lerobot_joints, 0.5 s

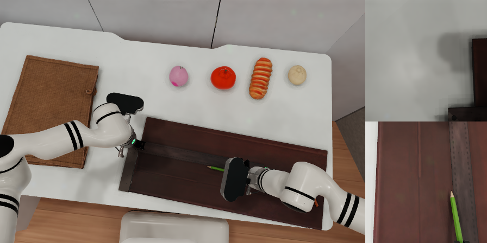R joints 38 73 31 111 -128 55 -13, 262 -161 70, 15 21 -97, 99 -11 13, 7. L joints -53 -96 -36 -70 -65 68 129, 316 160 22, 0 1 -100, -9 -100 -1, 32. Camera 177 -14 971, 24 3 -97, 11 -99 0
{"right_j1.pos": 37.6, "right_j2.pos": 73.0, "right_j3.pos": 31.2, "right_j4.pos": 111.0, "right_j5.pos": -127.6, "right_j6.pos": 54.8, "right_j7.pos": -12.8, "right_grip.pos": 11, "left_j1.pos": -53.2, "left_j2.pos": -95.8, "left_j3.pos": -36.0, "left_j4.pos": -70.1, "left_j5.pos": -64.7, "left_j6.pos": 68.2, "left_j7.pos": 129.1, "left_grip.pos": 52}

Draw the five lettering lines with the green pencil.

{"right_j1.pos": 29.9, "right_j2.pos": 59.7, "right_j3.pos": 30.1, "right_j4.pos": 108.6, "right_j5.pos": -117.6, "right_j6.pos": 42.1, "right_j7.pos": -28.6, "right_grip.pos": 0, "left_j1.pos": -53.2, "left_j2.pos": -95.8, "left_j3.pos": -36.0, "left_j4.pos": -70.1, "left_j5.pos": -64.7, "left_j6.pos": 68.2, "left_j7.pos": 129.1, "left_grip.pos": 0}
